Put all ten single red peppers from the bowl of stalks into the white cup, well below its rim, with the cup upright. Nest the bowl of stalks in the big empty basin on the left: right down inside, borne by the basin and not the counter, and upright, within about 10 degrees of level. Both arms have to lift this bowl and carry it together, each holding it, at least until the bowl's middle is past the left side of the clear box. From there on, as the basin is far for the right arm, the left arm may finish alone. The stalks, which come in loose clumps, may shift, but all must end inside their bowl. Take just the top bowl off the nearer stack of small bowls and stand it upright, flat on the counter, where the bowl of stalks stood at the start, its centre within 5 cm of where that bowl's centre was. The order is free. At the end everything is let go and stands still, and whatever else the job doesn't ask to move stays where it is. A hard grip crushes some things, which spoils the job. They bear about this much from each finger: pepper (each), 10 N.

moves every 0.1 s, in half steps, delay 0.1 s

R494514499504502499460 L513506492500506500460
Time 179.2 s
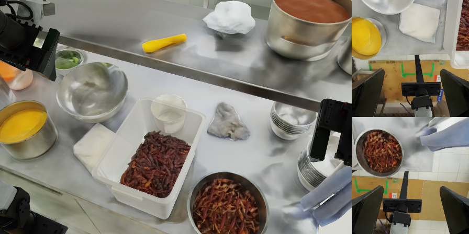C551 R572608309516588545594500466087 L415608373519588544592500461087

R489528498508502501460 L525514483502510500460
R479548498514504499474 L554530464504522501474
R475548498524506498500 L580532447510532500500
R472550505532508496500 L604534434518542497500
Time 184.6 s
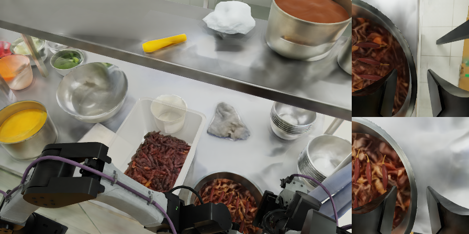C551 R562696315509572569594518470045 L531696293569571485467513407046

R496502499 L502500510504494501500
R496502499 L502500510504494501500
R496502499498500502460 L502500510504494501460
R498502498498500502460 L502500510504494501460
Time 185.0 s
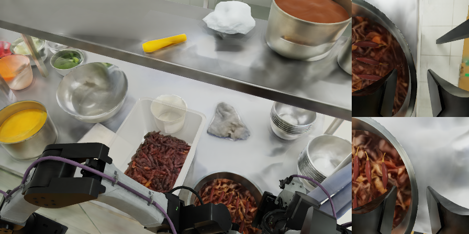C551 R562697315508572569594518470036 L531697293569571485467513407038

R498502498498500502472 L502500510504496501472
R498502498498500502494
R498502498498500502495
R498502498498500502495
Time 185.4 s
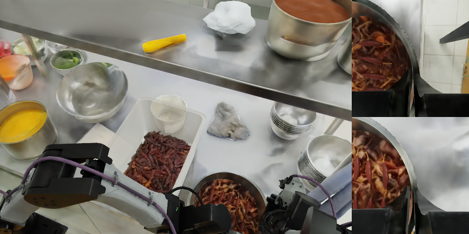C551 R562697315507572569594518471005 L531697294569571488467516407003

hold
hold
hold
hold
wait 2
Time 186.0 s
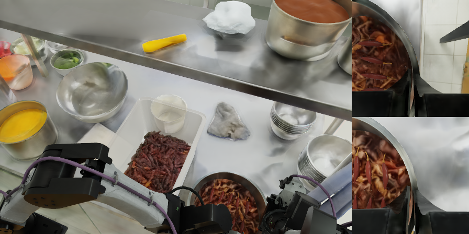C551 R562697315507572569594518471005 L531696294569572488467516407003

hold
hold
R500478500504500501495 L517446495499498492498
R502456502508500501495 L535392494501498484498
R508410509516500501495 L531360492506498487498
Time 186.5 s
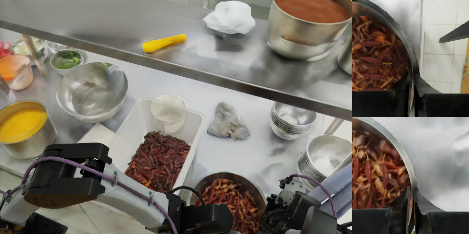C551 R562696314507573568594518470005 L531696293568572488467515407003

R511366525527500501495 L524332498510498488498
R506328531529500501495 L519300503511498484498
R499310527527498501495 L509282504509500482498
R490308512519500503495 L498276500505502483498
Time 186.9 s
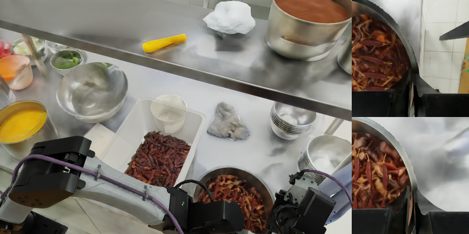C551 R564681313509571570594518470005 L533681292567574491468517407003

R486314499513502506495 L491278496503506485498
R482322491509502506494 L484282493502508487498
R479326487509502506494 L480286491502508487498
R471340487509502506494 L470302493504508487498
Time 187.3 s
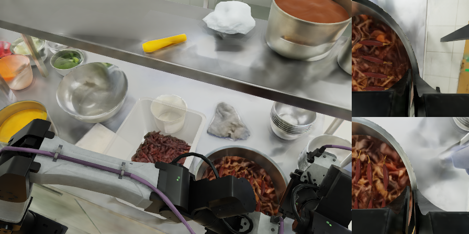C551 R564654314510568573593519470006 L533655293568573492469518407003

R461354489509502506494 L461316497504508487498
R438386503509502506494 L431366511504508491498
R414408518511500506494 L405410523503508495499
R387434547515502505494 L385438537504508489499
